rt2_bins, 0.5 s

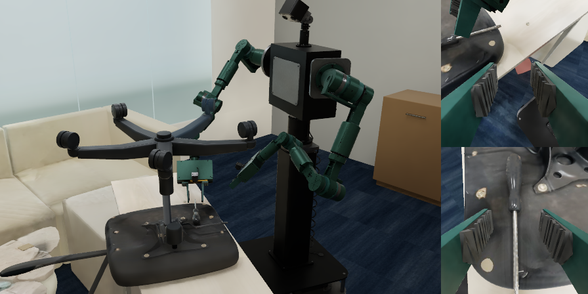R 488 125 111, 20 68 -71, 96 -28 0, 50. L 317 124 154, 52 -41 -75, -62 -79 0, 35. Camera 939 1681 928, -32 -88 -34, -94 34 0

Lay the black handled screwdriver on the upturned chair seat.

0 116 83 172 128 128 128 94 128 128 128 128 128 128 143
